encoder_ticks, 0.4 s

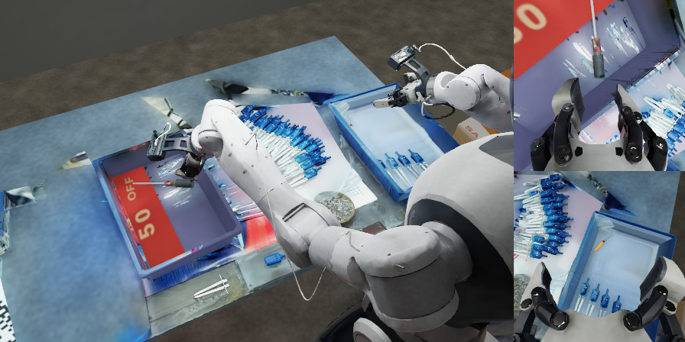R joints -77 -37 78 -134 -47 33 73, 458 -245 220, 80 11 -59, 14 -99 1, 126. L joints 46 -96 -101 -64 100 42 -78, 622 310 112, 44 22 -87, 74 -64 21, 45. Camera -115 581 1017, 53 -36 -77, -56 -83 0
1170,1632,2941,522,1509,2418,2875,126,2569,957,902,1318,3182,2529,1157,45

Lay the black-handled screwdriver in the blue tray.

1170,1632,2941,522,1509,2418,2875,126,2532,962,859,1469,3108,2505,1303,43
